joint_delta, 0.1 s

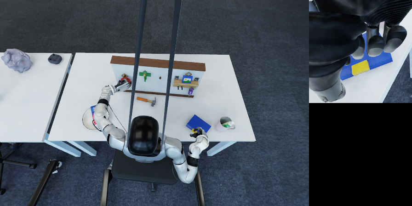R joints 42 -28 -41 -49 -31 37 63, 143 -278 96, 39 69 -60, 75 -62 -23, 37, tips -39 69 131, -37 119 130, -32 75 77, -47 78 73, -57 81 60. L joints -54 52 -70 50 96 10 56, 449 201 160, 90 9 -42, 7 -100 -6, 63, tips 8 61 135, 6 138 130, 14 81 76, 29 84 75, 42 84 66. Camera -196 -47 1057, 48 3 -88, 9 -100 2

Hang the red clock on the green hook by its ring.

R434418459587556516551499l500500500 L511516503469497504485458t500500500i500500500
